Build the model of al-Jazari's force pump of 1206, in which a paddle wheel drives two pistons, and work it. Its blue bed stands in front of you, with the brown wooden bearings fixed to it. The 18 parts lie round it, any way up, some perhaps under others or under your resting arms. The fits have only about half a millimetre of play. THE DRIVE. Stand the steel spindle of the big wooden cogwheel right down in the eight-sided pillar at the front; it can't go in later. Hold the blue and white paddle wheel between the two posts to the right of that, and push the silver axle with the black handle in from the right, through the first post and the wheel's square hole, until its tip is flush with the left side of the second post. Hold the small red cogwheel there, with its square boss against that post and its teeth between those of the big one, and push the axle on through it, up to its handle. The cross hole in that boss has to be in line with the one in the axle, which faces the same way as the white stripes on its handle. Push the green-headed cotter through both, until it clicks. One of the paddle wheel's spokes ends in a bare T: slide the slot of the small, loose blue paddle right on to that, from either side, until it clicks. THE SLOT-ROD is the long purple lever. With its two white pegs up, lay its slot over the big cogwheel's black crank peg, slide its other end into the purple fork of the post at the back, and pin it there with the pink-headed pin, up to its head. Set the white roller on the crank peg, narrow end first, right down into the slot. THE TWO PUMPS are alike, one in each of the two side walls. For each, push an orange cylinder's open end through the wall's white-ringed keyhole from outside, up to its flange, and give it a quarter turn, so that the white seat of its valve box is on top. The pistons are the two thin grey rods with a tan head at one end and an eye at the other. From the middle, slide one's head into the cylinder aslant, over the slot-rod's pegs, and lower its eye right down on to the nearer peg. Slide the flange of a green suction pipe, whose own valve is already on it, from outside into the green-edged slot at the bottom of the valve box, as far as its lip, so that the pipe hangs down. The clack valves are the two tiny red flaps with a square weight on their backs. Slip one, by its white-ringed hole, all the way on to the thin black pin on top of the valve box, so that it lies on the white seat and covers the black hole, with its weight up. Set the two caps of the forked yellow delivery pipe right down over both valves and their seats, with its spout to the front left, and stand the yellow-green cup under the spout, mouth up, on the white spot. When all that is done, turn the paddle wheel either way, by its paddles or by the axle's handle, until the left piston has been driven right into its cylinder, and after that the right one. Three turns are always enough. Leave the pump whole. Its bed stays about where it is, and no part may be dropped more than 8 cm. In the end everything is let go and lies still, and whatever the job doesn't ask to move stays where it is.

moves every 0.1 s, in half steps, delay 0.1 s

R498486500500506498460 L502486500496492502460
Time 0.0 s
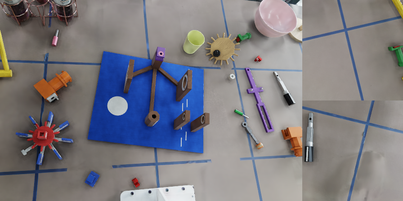C567 R743656336504600500595497530087 L342651314502600500598498483087

R494474502500512496460 L504472498492486506460
R466452509502532492460 L532456493482462518460
R438436521504550488490 L558442489473442527490
R391440534508570484460 L608454478469422541465
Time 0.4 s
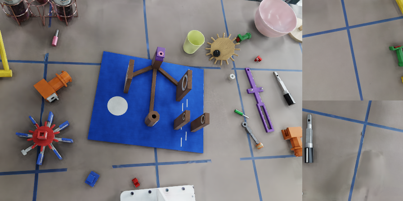C567 R742653336505600500597495524066 L343649314500600496599500490070

R351450543512584482471 L651468469467410553479
R323470550516588482482 L683492462471408563493
R303486554520590482482 L703510458475412570494
R293500556522586484495 L713526456485420572500
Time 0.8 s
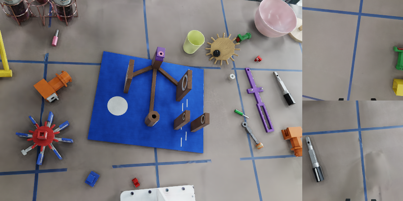C567 R726647341513599501599488492032 L359645311484597479595520523043

R287510558524584488500 L717536456491426574500
R285518558526580491500 L719544456498434576500
R285524558528578493500 L719550456504442576500
R285528558530576495500 L717554458510448576500
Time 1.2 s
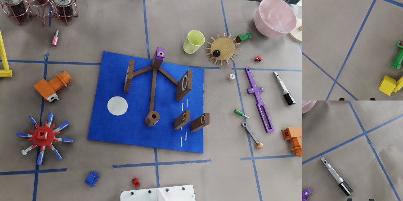C567 R701648348520598505589484457029 L385649306465587465572549549042

R285530558532576497500 L717558458514454576500
R285534558532574501500 L717560458521460574500
R287538558534574503500 L717562458525464575500
R287542558534574505500 L717564458531470575500
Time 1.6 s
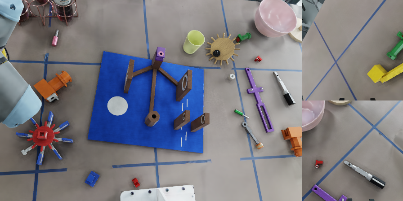C567 R672652357524596511567492427029 L414657301444573460538565565042

R289544558536574507500 L717564458536476575500
R289548560536574511500 L717566458542482575500
R291550562538576513500 L715568458548486575500
R293556564540578517500 L715570458556492575500
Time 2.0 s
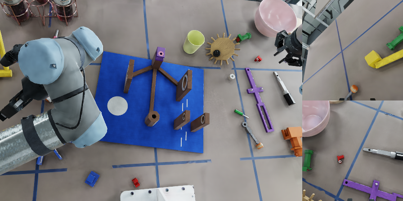C567 R650657363526595517545504411029 L436664297430560462513564576042

R293560566542580521500 L713572458565498573500
R305572568542582525500 L695572460575506570500
R317580570543584529500 L677572462581512566500
R353586567539576529500 L629566467581518556500
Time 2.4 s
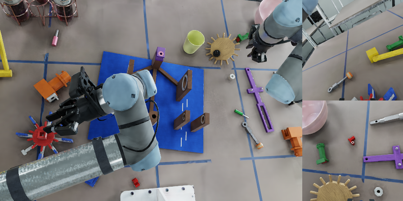C567 R623666372525593525508524403029 L464674292412541476493539592042

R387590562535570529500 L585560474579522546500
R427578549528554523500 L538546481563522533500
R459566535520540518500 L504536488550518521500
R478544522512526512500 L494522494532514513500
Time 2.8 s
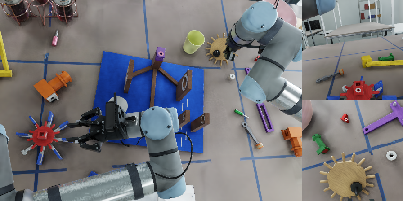C567 R611676379523592532478537409029 L473681288404528495497509600042

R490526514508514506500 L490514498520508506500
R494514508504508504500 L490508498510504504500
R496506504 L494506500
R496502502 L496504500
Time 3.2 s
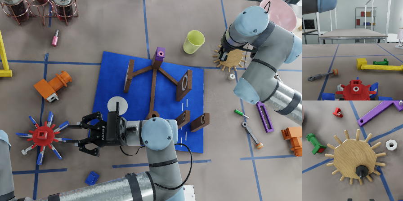C567 R610679380522592533472538412029 L472682288403526500500501600042

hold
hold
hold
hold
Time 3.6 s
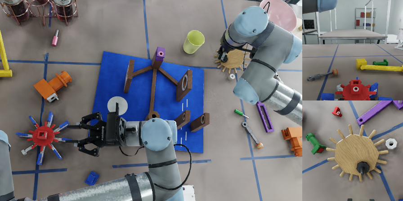C567 R610679381522592533471539412029 L472683288403526500500500600042

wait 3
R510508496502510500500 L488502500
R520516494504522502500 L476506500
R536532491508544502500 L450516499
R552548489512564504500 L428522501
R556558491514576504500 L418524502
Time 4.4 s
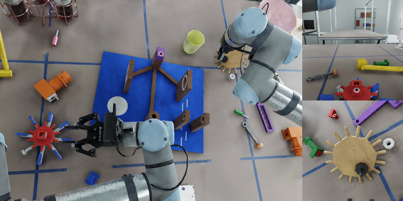C567 R612681380525591533461540417029 L468684288403525500500501600042

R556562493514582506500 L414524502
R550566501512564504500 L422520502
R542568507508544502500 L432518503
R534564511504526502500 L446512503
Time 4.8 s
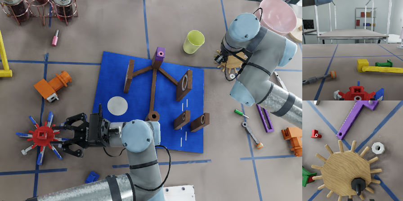C567 R618689380532590529438543435029 L458687288403525500500501600042

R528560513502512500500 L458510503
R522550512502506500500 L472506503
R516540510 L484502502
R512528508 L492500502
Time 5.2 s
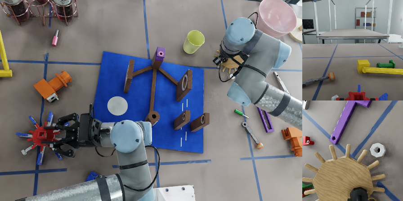C567 R621695381534590528434544439029 L454688288403525500500501600042

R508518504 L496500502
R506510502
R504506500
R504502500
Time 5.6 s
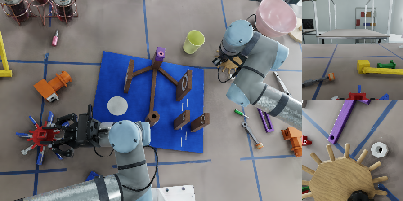C567 R622698382534590528434544439029 L453688288403525500500501600042

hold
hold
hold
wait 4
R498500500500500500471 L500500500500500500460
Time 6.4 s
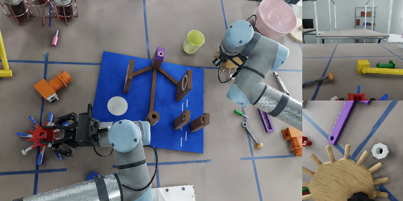C567 R623698382534590528434544439029 L453688288403526500500501600042

R498498500500500500471 L500498500500500500460
R498498500500500500471 L500498500500500500460
hold
R498498500500500500486 L500498500500500500469
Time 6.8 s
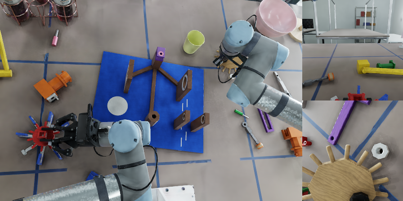C567 R623698382534590528434544439012 L453688288403526500500501600027

R498500500500500500490 L500500500500500500478
R498486500500500502490 L500488500500500500478
R498474500500500502490 L500478500500500500478
R496438498 L500458500502502496490
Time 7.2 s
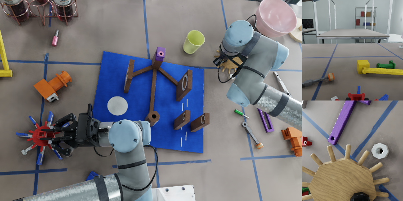C567 R622697381534590528434544439010 L453687288403526500500501600022

R498406498 L500444500506504492490
R486376484 L514428496519514474490
R475354469 L526418493533524459490
R453354445492486502490 L560426481553532429490
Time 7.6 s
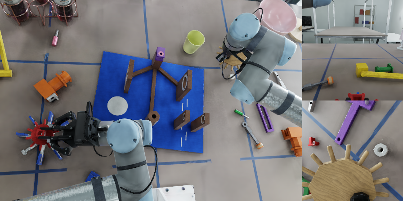C567 R621688381533590528434544439010 L453682288405530503503498600022

R433356427484472504490 L593436472572538405490
R406368402474450505490 L627458461584532380490
R386380382466434509490 L655474451589526362490
R371396363462418511490 L673490443587510348490
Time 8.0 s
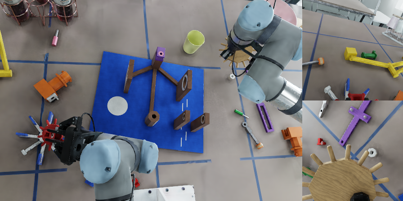C567 R613670373530592526440539430010 L463675285423556529512468594022

R357410349458408515490 L685500438581500338490
R349422341458400517490 L683510438569484333490
R345432337458396519490 L679516438557474331490
R341442333460392523490 L665526439545464335490
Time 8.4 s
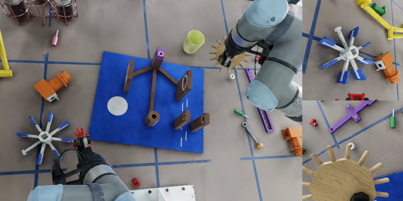C567 R597659356516597518468522408010 L484677279470578555483438577022

R341450331461390525490 L653536443535458337490
R339460329463388527490 L631554449523454344490
R339468329465386529490 L613566454515452348490
R337480329469386533490 L585576464509454366490
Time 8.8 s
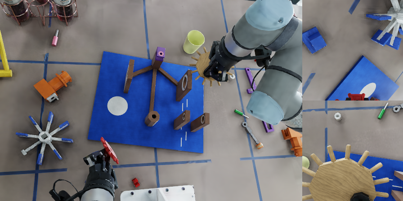C567 R575652333499600503517503402010 L505682272514573567433457560022

R337492329471386535490 L563584471502458384490
R349512343475396536490 L538574479500466410490
R363530355479408534490 L522562486499476436490
R388558380485432526490 L510542492499486462490
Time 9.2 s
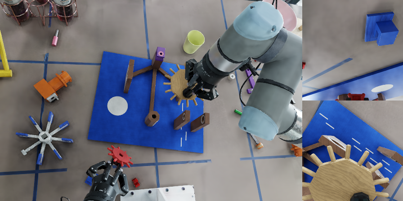C567 R558651316488599490555498416010 L512690269532562572413488549022

R406580400490456518490 L504526496498492480490
R433596427494474510490 L502514496498496490490
R453606449496486506490 L502508498
R471592469498494502490 L502504498
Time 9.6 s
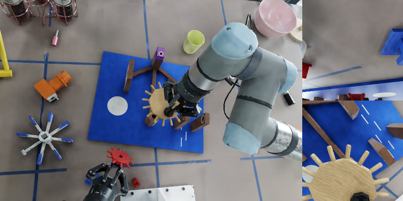C567 R546660303483597481572500431010 L513693269536558573411499545022

R484578482
R494554490
R498534494
R500520496
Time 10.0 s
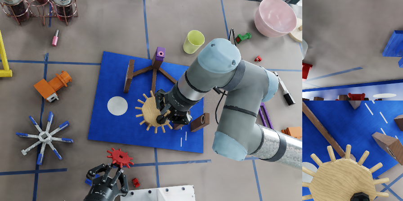C567 R543669300482596480574500432010 L513694269536558573410500544022

R502512498
R502508500
R502506500
hold
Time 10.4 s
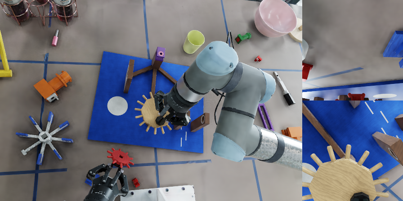C567 R543670300482596480573500432010 L513694269536558573410500544022

hold
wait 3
R500504500 L500510500
R500508500502498498490 L500522500
R500512500 L500534500502500498490
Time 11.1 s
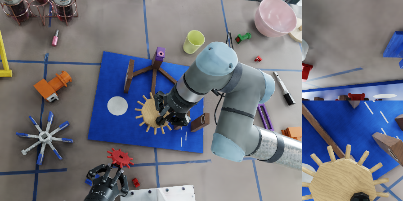C567 R544671300482596480573500432010 L513694268536558573410500544022

R500516500 L502542502
R500514500 L500538502
R500514500 L500532502
R500510500 L500522502
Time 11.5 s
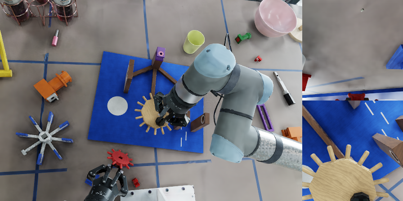C567 R544673300483597481574499433010 L513699268536558573410500544022

R500508500 L500514502
R500504500 L500508502
L500504502
hold
